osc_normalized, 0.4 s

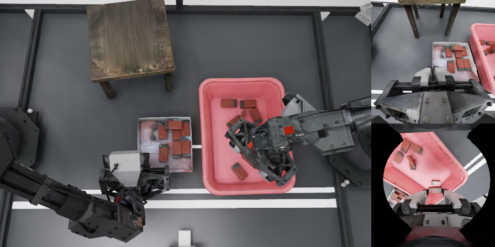R -46 -155 105, -1 0 -100, -71 -70 1, 43. L -31 110 54, 75 4 -66, 5 -100 0, 2. Camera -172 0 795, 29 -1 -96, 0 -100 1

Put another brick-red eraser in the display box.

[-0.006, -0.003, -0.009, 0.000, 0.000, 0.000, -0.10, 0.000, 0.000, 0.000, 0.000, 0.000, 0.000, 1.00]
